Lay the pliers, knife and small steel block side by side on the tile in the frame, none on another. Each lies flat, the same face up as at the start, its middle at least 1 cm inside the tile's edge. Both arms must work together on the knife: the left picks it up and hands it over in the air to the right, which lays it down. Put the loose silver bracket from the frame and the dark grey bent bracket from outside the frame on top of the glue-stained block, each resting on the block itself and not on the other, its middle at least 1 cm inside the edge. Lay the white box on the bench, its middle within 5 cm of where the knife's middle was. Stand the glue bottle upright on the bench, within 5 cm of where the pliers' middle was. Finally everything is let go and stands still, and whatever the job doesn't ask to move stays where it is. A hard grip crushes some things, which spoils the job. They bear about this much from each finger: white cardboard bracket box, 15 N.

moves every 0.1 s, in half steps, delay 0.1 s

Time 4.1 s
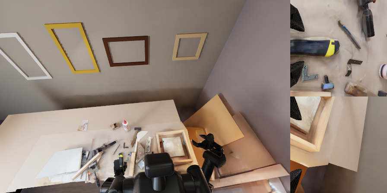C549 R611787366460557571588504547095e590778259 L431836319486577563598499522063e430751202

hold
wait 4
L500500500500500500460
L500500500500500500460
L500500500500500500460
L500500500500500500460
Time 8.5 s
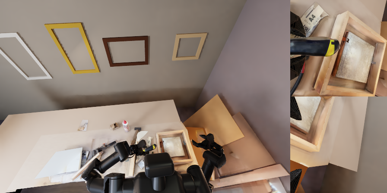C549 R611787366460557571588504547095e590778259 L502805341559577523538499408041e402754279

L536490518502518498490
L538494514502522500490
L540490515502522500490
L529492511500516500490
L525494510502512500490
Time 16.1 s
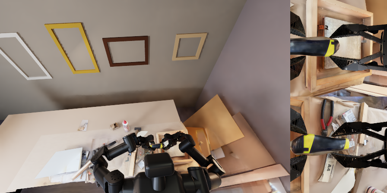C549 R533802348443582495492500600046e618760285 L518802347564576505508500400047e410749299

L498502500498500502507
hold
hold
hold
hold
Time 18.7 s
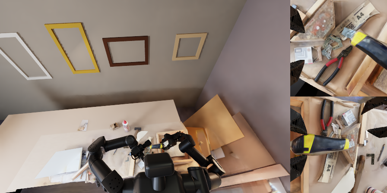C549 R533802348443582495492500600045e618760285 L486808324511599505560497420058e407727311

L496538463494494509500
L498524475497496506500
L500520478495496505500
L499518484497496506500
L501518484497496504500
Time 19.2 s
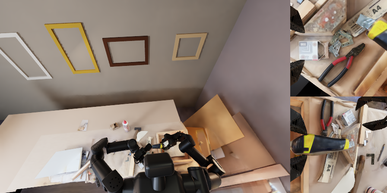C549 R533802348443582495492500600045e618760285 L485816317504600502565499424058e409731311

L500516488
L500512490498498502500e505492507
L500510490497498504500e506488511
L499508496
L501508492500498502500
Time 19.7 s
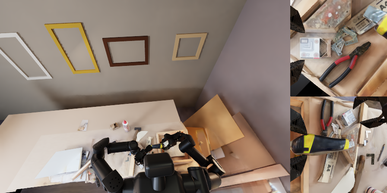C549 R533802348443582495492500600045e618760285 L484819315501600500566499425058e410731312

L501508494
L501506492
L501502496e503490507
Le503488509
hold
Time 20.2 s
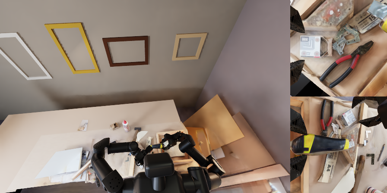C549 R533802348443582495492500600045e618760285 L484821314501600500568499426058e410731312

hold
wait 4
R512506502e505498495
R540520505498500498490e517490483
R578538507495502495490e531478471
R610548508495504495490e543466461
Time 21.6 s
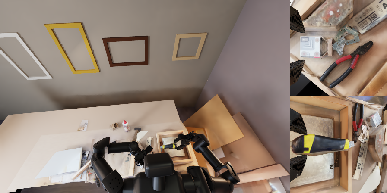C549 R568812351445583495492501600045e631747274 L484820314501600500567500426058e410730312

R560500502e518472487
R525502498e507488493
R507502497
hold
hold
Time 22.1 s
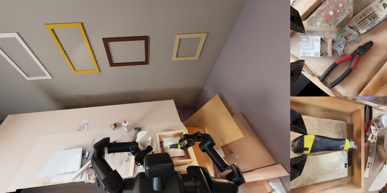C549 R578812351446584496493500600045e635742272 L484820314501600500567500426058e410730312

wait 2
R500510500
R500518500
R500522500
R500520500
R500518500
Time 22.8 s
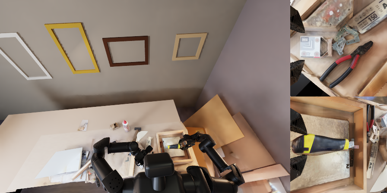C549 R579815351446584496493500600045e634743272 L484820314501600500567500426058e410730312

R498512500
R498512500
R500512500
R500514500
R498512500
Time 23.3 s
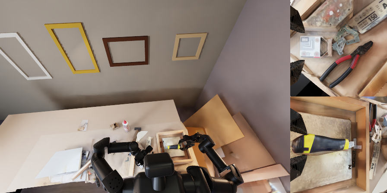C549 R579818351446584496493500600045e634744272 L484820314501600500567500426058e410730312

R498510500
R498510500
R500512500
R498512500
R500510500
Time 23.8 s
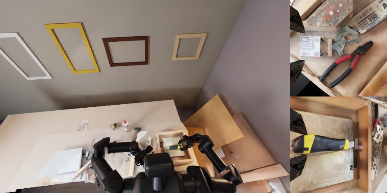C549 R579820351446584496493500600045e633745272 L484820314501600500567500426058e410730312

R498510500
R500512502
R498512500
R498510500
R498508500
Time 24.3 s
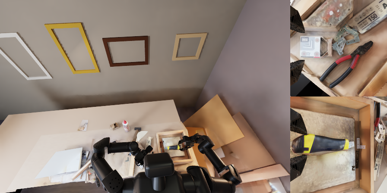C549 R579822351446584496493500600045e632746272 L484820314501600500567500426058e410730312

R500506500500500500515
R500504500502500500515
R498502500500500500513
R500504498500500500506
hold
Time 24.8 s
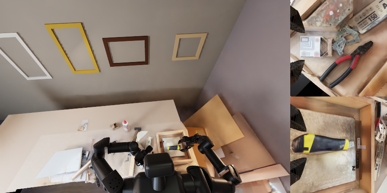C549 R579823351446584496493500600057e632746272 L484820314501600500567500426058e410730312

hold
hold
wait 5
R502488500
R506476501
R510468502
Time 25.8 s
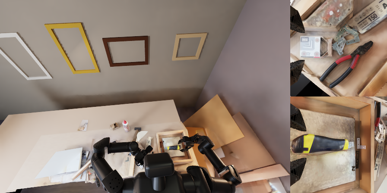C549 R579822351446584496493500600058e632746272 L484820314501600500567500426058e410730312

R508476501
R506478499498500500486
R506474499498500500486
R508468501500500500489
R506468501500500500495
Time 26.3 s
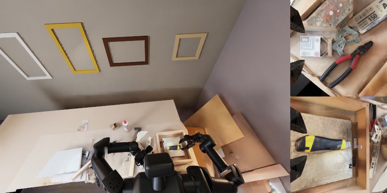C549 R580815351445584496493500600048e634743272 L484820314501600500567500426058e410730312

R506472501
R506470499500500500484
R506470499500500500484
R506472499500500500488
R502482500500500500495
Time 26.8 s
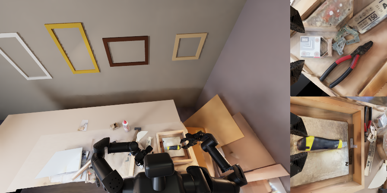C549 R582808352445584496493500600032e636740271 L484820314501600500567500426058e410730312

R500492500
hold
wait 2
L500520500500500502506
L500536500500500502506
L499538496498498502505
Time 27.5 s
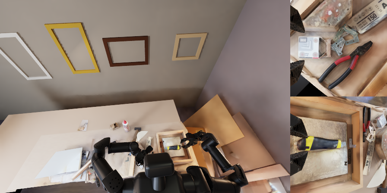C549 R582807352445584496493500600030e637739271 L485823314500600501567500426061e411731313

L499524496
L498518498
L498520498
L498520498
L498516498
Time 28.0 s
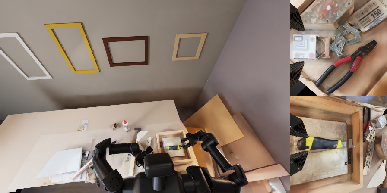C549 R582806352445584496493500600030e637739271 L485828314500600500567500426064e412734312

L498514498
L498514498
L500514498
L500512500
L498508498
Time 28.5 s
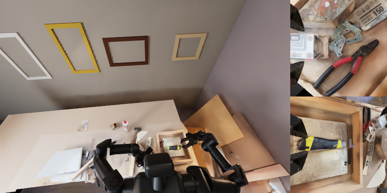C549 R582806351445584496493500600030e637739271 L485831314500600500567500426064e413736312

L498506498
L498504498
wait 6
L500504500
L502510498
L502508498500502500495
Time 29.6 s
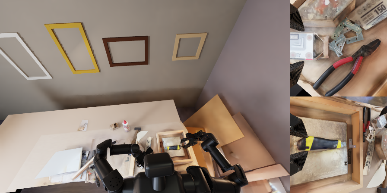C549 R582806351445584496493500600030e637739271 L485833313500600500568500426064e413737312

L500502498500502500495
L500498500500500500495
L500498500500500500495
L500500500500500500495
L500500500500500500495
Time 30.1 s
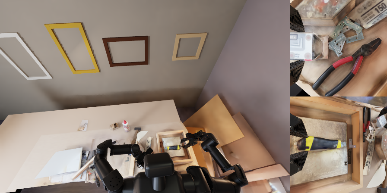C549 R582806351445584496493500600030e637739271 L485834313500600500567500426058e414737312

hold
hold
L500500500500500500508
hold
hold
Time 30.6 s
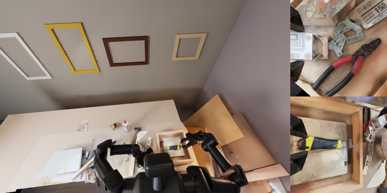C549 R582806351445584496493500600030e637739271 L485834313500600500567500426057e413737312

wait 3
L500472500
L500446500
L503434507
L501436506
L501464506
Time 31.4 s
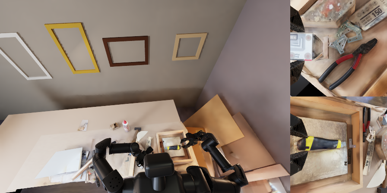C549 R582806351445584496493500600029e637739271 L485824312499600499567499426057e412733312

L501488506
hold
hold
L477482506
L452466510500496500500
L438464518502492498500
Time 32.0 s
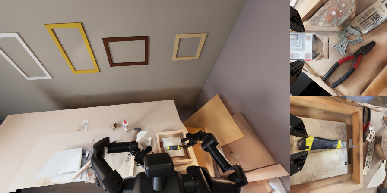C549 R582806351445584496493500600029e637739271 L482819313500600499568500426057e409729311

L436468518502492498500
L435470515502494500500
L462482512
L460490511500494500500
L441490512500492500500
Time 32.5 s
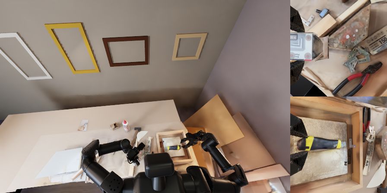C549 R582806351445584496493500600029e637739271 L468812316500600500571500430057e398722302

L426490520502490500500
L455494513
L455500513500494500500
L441504512500494500500
L426504518502490502500
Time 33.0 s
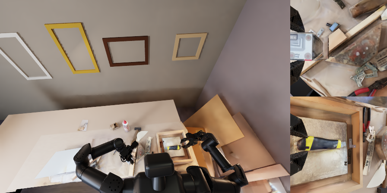C549 R582806351445584496493500600029e637739271 L454811319501600500575499434057e391719293

L456502507
L458512509500494500500
L446524509498494500500
L431528511500492502500
L461518506
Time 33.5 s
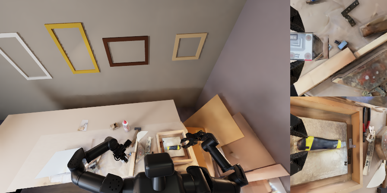C549 R582806351445584496493500600029e637739271 L439815322500600500578500438057e387717285

L465526502500496500500
L458538507500496500500
L453540504498492500500
L471526501
L484526497
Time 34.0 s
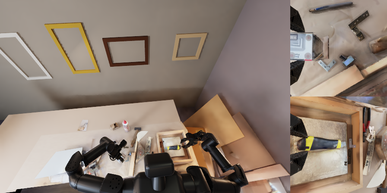C549 R582806351445584496493500600029e637739271 L429822324500600500581500441057e385718280

L494532499
L497532495
L499526496
L498520498
L500516498
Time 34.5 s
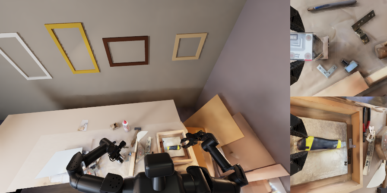C549 R582806351445584496493500600029e637739271 L427829324500600500581500442057e386720280

L502514498
L500514498
L500512498
L500512498
L500512500
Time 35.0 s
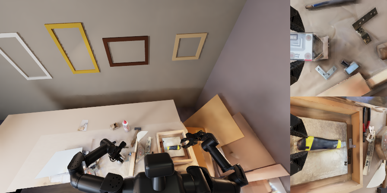C549 R582806351445584496493500600029e637739271 L427832324500600500581500442057e386721281

L500508498500500500514
L502502498500500500511
L500500498500500500508
hold
hold
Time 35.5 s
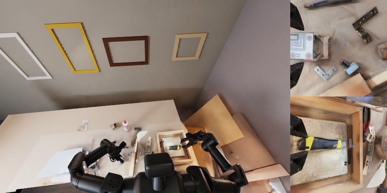C549 R582806351445584496493500600029e637739271 L427833324500600500581500442068e386721281

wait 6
L500474502
L500446502
L504442523502510498500
L507454534505520495500
L513468545507530493495
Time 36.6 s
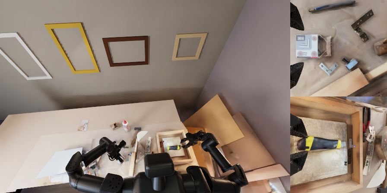C549 R582806351445584496493500600029e637739271 L428825325502600500578498438068e385718280

L514478547508536491495
L520486548506536491495
L519492544506536491495
L519496546506538491495
L517498541504538490495
